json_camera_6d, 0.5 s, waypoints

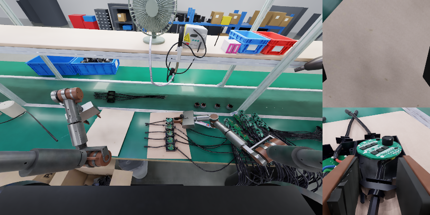R 115 104 835, -93 12 34, 18 -66 72, 25. L -469 81 711, -4 46 89, 80 -52 30, 72. Base. Head 0 49. Camera 720, 4 -67 -74
{"right": {"position": [0.115, 0.104, 0.835], "rotation": [-0.314, -0.738, -0.598, 0.184, -0.665, 0.724], "gripper": 0.025}, "left": {"position": [-0.469, 0.081, 0.711], "rotation": [-0.603, -0.719, 0.346, 0.797, -0.524, 0.301], "gripper": 0.072}, "base": [0.000, 0.000, 0.000], "head": [0.000, 0.851]}

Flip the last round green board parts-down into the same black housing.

{"right": {"position": [0.110, 0.086, 0.821], "rotation": [-0.281, -0.954, -0.103, 0.353, -0.203, 0.913], "gripper": 0.018}, "left": {"position": [-0.469, 0.081, 0.711], "rotation": [-0.603, -0.719, 0.347, 0.797, -0.523, 0.301], "gripper": 0.072}, "base": [0.000, 0.000, 0.000], "head": [0.000, 0.850]}
